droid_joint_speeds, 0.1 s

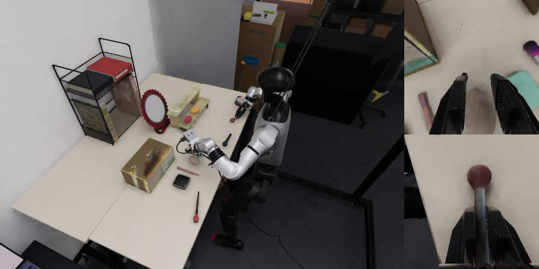R joints 8 -64 2 11 28 -10 66, 200 -241 15, 30 68 -66, 91 -40 0, 11. L joints -39 57 -22 -12 -74 61 13, 344 148 66, 62 -32 -72, -45 -89 1, 26. Camera -14 859 974, 26 -65 -71, -93 -37 0

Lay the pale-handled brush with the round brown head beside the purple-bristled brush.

[0.31, -0.34, -0.30, -0.53, 0.32, 0.41, -0.08, 1.00, 0.00, 0.00, -0.01, 0.00, 0.00, 0.00, 0.00, 0.68]
